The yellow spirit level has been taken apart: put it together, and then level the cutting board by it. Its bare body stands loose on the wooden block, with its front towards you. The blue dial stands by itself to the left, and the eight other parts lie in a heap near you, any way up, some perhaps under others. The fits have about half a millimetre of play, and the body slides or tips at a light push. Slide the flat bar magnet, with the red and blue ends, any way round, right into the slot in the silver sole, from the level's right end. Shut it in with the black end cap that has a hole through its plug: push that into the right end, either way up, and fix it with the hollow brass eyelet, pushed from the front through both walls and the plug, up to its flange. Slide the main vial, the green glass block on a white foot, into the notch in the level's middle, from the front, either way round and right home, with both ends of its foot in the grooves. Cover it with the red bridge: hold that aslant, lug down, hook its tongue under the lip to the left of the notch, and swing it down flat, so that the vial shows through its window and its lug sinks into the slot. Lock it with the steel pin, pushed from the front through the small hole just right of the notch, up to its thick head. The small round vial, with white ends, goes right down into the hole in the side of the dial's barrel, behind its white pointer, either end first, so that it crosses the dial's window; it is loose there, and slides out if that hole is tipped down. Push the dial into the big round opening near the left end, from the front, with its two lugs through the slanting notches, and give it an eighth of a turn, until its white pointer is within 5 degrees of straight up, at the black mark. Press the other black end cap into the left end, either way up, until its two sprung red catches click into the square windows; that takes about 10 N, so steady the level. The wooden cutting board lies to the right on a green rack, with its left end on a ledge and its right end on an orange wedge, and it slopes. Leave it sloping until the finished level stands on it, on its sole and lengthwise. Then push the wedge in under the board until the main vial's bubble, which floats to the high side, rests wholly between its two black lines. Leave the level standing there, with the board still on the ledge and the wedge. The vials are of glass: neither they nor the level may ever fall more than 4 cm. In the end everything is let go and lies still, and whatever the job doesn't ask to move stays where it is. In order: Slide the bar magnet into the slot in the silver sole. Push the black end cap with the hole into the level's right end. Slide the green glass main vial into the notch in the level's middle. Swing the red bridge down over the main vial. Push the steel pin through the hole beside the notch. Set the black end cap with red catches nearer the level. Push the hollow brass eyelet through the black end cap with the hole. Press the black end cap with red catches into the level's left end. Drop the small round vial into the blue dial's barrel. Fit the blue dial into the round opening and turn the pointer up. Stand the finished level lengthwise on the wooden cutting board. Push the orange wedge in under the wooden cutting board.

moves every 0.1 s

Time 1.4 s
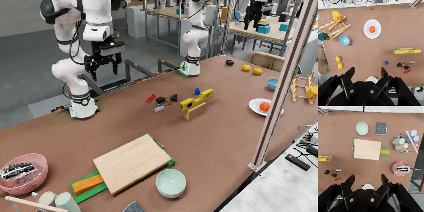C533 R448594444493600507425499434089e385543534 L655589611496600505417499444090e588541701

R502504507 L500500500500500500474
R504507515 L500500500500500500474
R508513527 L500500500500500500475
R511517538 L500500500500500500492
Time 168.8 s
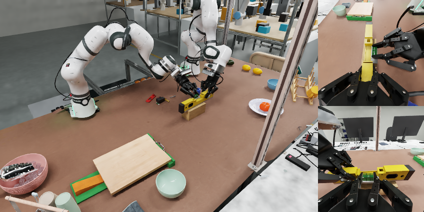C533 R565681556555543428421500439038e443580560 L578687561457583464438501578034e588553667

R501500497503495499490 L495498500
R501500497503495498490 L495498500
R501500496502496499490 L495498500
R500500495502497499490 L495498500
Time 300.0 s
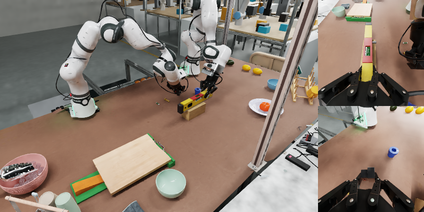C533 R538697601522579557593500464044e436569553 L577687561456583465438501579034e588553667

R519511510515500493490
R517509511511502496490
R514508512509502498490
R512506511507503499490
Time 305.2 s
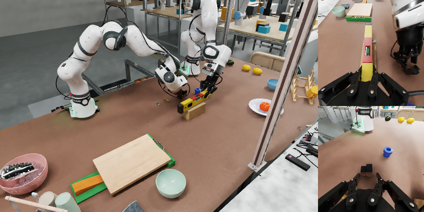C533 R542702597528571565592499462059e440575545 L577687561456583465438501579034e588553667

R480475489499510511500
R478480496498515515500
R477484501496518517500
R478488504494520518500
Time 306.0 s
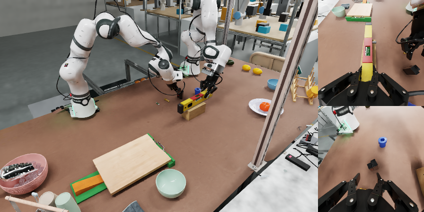C533 R532694596526582551568522430059e430563554 L577687561456583465438501579034e588553667

R482494500493523515500
R482495501493524514500
R482495502492524514500
R482494502492524513500
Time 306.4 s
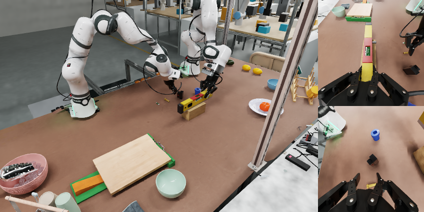C533 R528694597524588540546526415059e426560560 L577687561456583465438501579034e588553667

R482494503493524513500
R483494502493524511500
R483495501493525510500
R484496501492526509500
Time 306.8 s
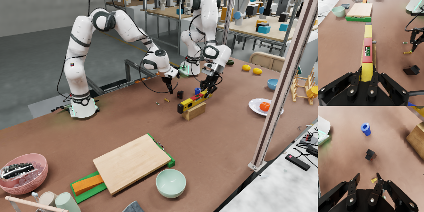C533 R523694597522593529519525405059e422558565 L577687561456583465438501579034e588553667

R484497502492526508500
R484497503492526508500
R484497503492526507500
R484497503493526506500
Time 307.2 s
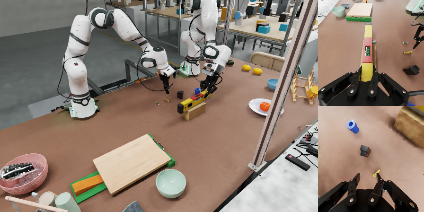C533 R519694598520597517491519402059e418557571 L577687561456583465438501579034e588553667

R484497503493526506500
R483499503492526505500
R484500502492526505500
R485502502492525503500
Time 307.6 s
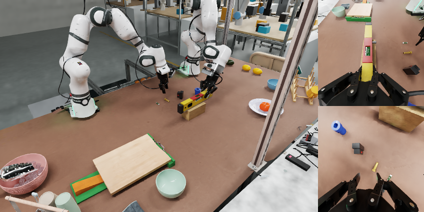C533 R514695599517598506464512408059e414557577 L577687561456583465438501579034e588553667

R487503502492523503500
R491503501492519502500
R494504500492516501500
R497505499492515501500e497506514
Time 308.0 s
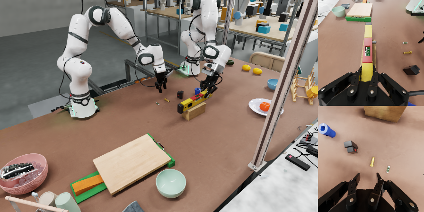C533 R509696600515599499446507416059e411557581 L577687561456583465438501579034e588553667

R497505499492516501500e498506514
R500504499493512500500
R502502499493510500500
R503501499493509500500
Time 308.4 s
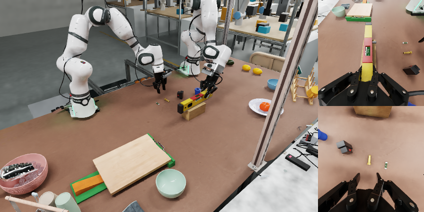C533 R506697600512599494436504424059e410558583 L577687561456583465438501579034e588553667

R504501499493507499500
R507500500494504499500
R509499501495502499500
R509498500495501499500
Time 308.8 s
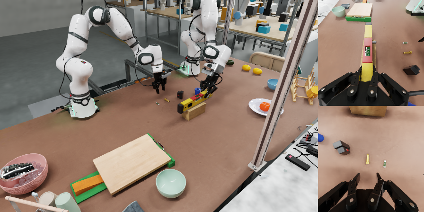C533 R505698600512599492433502426059e409558584 L577687561456583465438501579034e588553667

R510498500495501499500
R510498500495501499500
R509499501496501499500
R506500501497500499500
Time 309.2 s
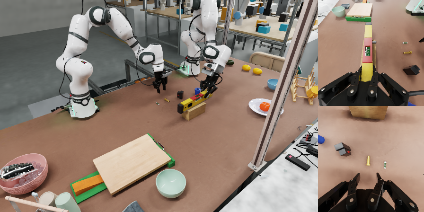C533 R507697600512599489432500427059e410559585 L577687561456583465438501579034e588553667

R503501500
hold
hold
hold
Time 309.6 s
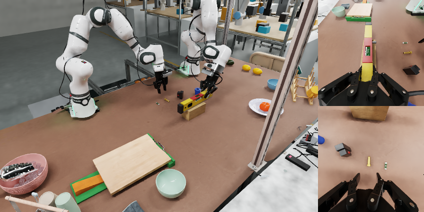C533 R508698600513598487432499427059e410560586 L577687561456583465438501579034e588553667

R499498500
R499498501
R498498501
R498498501
R498498501
R498498501
R500502500501501500476
R501505499501503500476
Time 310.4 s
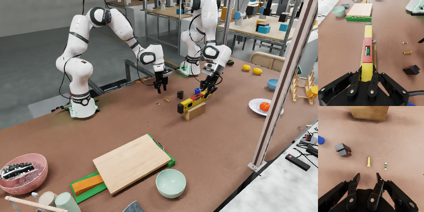C533 R508698600513598487432499427050e410560586 L577687561456583465438501579034e588553667

R505514496501505500477
R508521494501507500493
R508521494501506500500
R510526496501506500500
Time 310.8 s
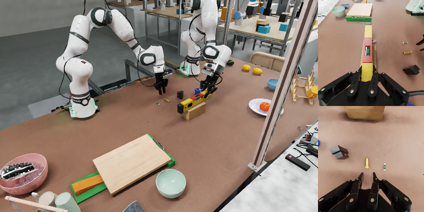C533 R508700598511598486429498430035e411561587 L577687561456583465438501579034e588553667

R511526499502505500500
R512526501502505499500
R511525502502504499500
R510522502502503499500
